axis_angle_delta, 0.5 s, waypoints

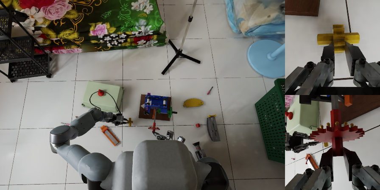R 242 -35 147, 57 58 -58, -6 -67 -74, 17. L 338 163 42, -2 -71 -71, -100 3 0, 16. Camera 59 51 1515, 32 0 -95, 0 -100 0

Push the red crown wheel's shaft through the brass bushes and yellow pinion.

right position: 0.0 0.0 0.0; rotation: 0.37 0.73 0.57 0.1; gripper: 0.3
left position: 2.3 -2.4 13.3; rotation: 0.85 0.27 -0.45 2.6; gripper: 0.0
